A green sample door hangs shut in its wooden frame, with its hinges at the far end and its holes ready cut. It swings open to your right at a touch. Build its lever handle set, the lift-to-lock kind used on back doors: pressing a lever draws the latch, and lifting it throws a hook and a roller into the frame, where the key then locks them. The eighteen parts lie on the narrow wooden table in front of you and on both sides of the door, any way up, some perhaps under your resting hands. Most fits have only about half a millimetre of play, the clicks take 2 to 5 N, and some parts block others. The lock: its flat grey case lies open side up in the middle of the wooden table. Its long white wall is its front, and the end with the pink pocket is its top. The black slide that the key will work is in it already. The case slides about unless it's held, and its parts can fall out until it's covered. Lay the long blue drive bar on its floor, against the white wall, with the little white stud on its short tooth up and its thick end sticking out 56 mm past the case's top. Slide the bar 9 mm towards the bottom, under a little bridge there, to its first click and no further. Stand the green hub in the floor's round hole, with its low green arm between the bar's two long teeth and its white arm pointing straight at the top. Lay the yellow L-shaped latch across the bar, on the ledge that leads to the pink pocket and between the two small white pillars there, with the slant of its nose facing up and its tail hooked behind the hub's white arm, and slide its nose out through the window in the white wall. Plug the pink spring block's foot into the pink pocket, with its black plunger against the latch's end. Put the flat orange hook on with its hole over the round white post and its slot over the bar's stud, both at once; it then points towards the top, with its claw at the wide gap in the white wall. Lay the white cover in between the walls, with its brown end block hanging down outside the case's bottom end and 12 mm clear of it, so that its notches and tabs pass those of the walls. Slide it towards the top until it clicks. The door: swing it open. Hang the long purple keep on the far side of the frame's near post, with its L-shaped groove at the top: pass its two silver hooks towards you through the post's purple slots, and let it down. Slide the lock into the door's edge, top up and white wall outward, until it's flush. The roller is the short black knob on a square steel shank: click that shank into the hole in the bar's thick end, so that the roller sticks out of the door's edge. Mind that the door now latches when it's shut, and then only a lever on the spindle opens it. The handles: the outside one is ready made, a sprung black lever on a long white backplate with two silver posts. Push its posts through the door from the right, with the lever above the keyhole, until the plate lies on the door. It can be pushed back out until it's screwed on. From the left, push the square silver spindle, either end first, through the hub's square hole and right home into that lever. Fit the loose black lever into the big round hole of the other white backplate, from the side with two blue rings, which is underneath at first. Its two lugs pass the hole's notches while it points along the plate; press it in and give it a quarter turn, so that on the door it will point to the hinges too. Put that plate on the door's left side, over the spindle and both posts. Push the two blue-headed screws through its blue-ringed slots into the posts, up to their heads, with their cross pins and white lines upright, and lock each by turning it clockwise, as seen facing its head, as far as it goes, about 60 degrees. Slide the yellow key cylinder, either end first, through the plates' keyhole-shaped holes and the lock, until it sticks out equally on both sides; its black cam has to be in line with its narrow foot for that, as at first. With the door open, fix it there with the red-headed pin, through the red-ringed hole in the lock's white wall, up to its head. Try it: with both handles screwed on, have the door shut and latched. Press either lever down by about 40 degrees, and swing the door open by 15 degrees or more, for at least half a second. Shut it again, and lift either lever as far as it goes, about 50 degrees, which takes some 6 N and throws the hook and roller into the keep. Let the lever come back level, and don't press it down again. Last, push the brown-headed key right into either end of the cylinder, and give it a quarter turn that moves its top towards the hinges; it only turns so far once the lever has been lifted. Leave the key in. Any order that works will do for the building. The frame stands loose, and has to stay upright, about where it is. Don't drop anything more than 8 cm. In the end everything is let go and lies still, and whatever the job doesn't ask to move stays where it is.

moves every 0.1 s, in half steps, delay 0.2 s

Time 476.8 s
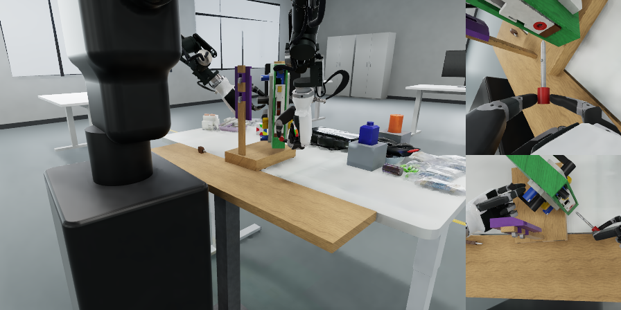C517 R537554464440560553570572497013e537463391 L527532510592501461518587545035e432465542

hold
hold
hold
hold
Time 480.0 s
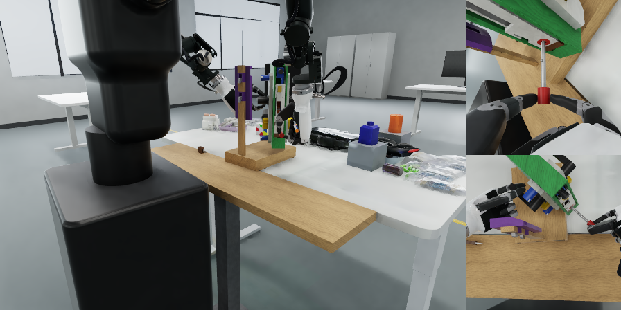C517 R537553469441561552571570499013e533449408 L527532511592501461518587545036e432465542

hold
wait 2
R501500506
R501500511
R502500514
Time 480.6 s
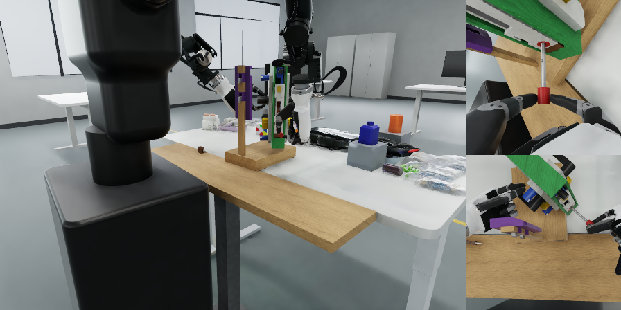C517 R537553469440561552571571498013e533450409 L527532511592501461518587545036e432465542

R500500510501498498492
R500500510
R501500511
R502500514
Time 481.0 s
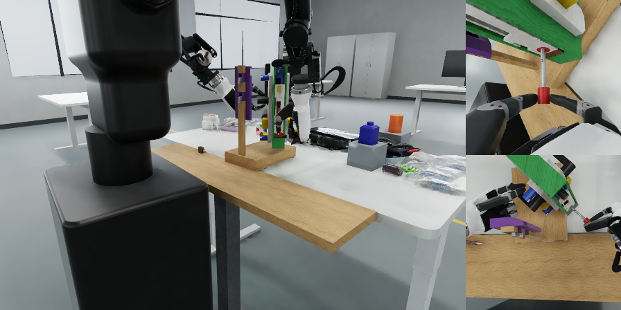C517 R537553471441561552571570499013e533450410 L527532511592501461518587545036e432465542

R501500511
R500500510502498501492
R500498510
R501498508
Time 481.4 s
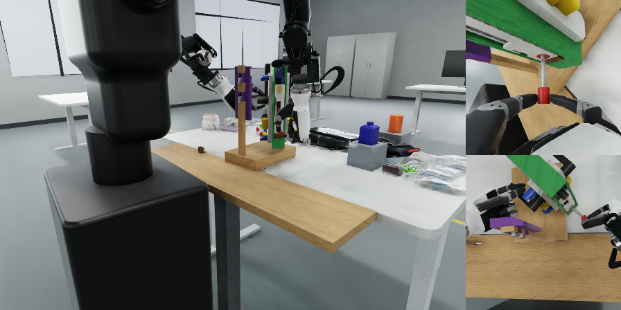C517 R537553474440561552571570499013e532451411 L527532511592501461518587545036e432465542

R502498507
R501498506
R501498508
R501498511e494496513
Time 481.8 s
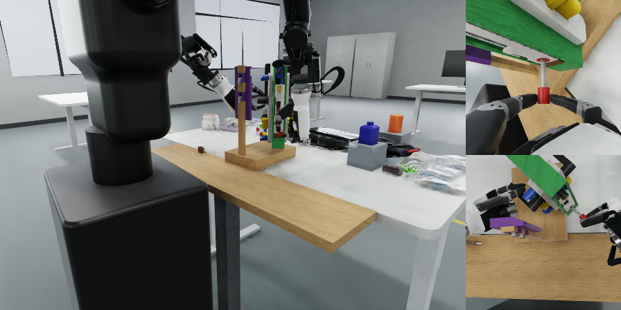C517 R537553475440561552571570500013e532451412 L527532511592501461518587545036e432465542

R500498513e492496517
R500498516
R499498514
R499498514
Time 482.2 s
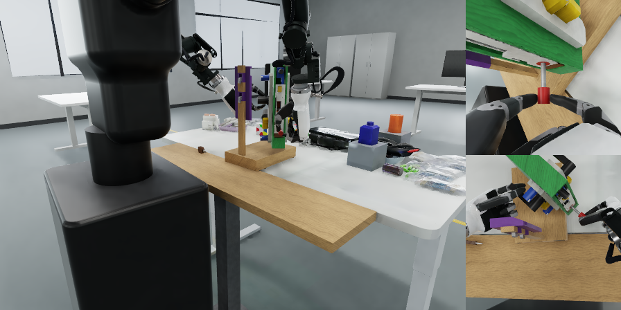C517 R538553476440561552571571500013e531451414 L527532511592501461518587545036e432465542

R499498514
R499498512
R500498510
R500498510
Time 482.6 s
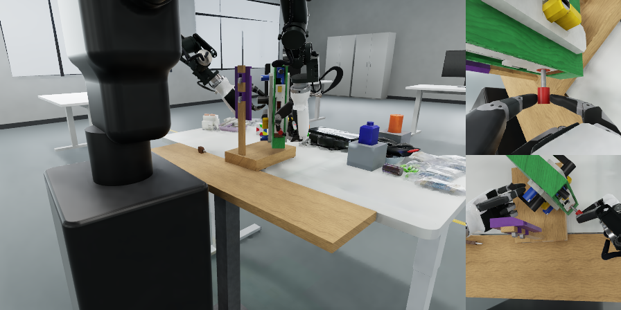C517 R538553478440561552571570500013e531452416 L527532511592501461518587545036e432465542

R498498509
R498498509
R499498512
R499498514
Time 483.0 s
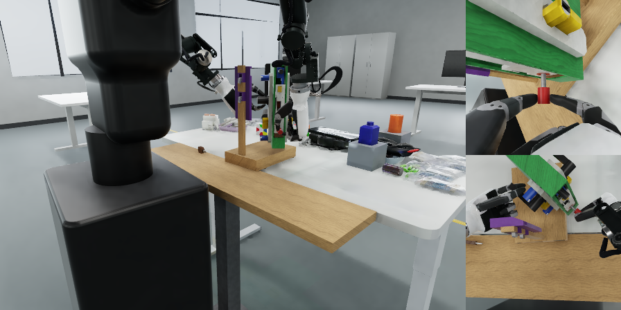C517 R538553479440561552571570500013e530452417 L527532511592501461518587545036e432465542

R500498513e492496517
R500498513e491496518
R499498517
R499498514
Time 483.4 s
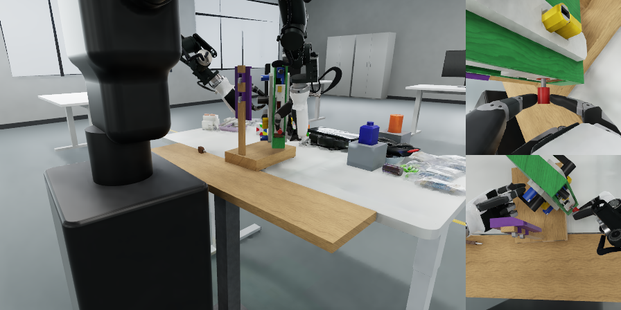C517 R538553481440560552571571499013e530452418 L527532511592501461518587545036e432465542

R500498510
R500498510
R500498510
R499496507503500500492
